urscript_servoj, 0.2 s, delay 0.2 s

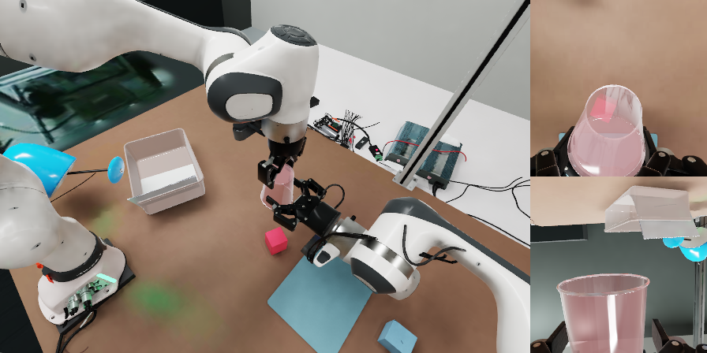R joints 7 76 71 -79 83 160 26, 458 238 257, -3 100 3, -100 -3 3, 88. L joints -5 -1 -29 -119 1 118 -126, 463 239 294, -2 5 -100, 100 3 -2, 72. Camera 155 -2 772, 46 43 -77, 69 -72 0
servoj([0.1241, 1.3293, 1.2374, -1.3821, 1.4528, 2.7972, 0.4462]) # right
rq_move(0) # right
servoj([-0.0944, -0.0098, -0.4999, -2.0776, 0.0216, 2.0539, -2.1905]) # left
rq_move(45) # left

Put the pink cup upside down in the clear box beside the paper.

servoj([0.1262, 1.3283, 1.2385, -1.3803, 1.4512, 2.7928, 0.4310]) # right
servoj([-0.0953, -0.0041, -0.5121, -2.0707, 0.0115, 2.0491, -2.1939]) # left
rq_move(162) # left
